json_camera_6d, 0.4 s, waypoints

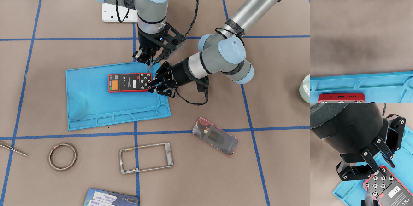R -20 -144 831, -6 41 91, -66 67 -34, 15. L -10 -56 874, -75 31 59, 6 91 -40, 22. Camera 805, 5 -41 -91
{"right": {"position": [-0.020, -0.144, 0.831], "rotation": [0.752, 0.619, -0.226, -0.656, 0.672, -0.343], "gripper": 0.015}, "left": {"position": [-0.010, -0.056, 0.874], "rotation": [0.659, 0.267, 0.703, 0.060, 0.913, -0.403], "gripper": 0.022}}

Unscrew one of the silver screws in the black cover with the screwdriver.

{"right": {"position": [-0.018, -0.141, 0.832], "rotation": [0.753, 0.617, -0.228, -0.655, 0.673, -0.343], "gripper": 0.000}, "left": {"position": [-0.011, -0.056, 0.874], "rotation": [0.661, 0.267, 0.702, 0.060, 0.913, -0.403], "gripper": 0.022}}
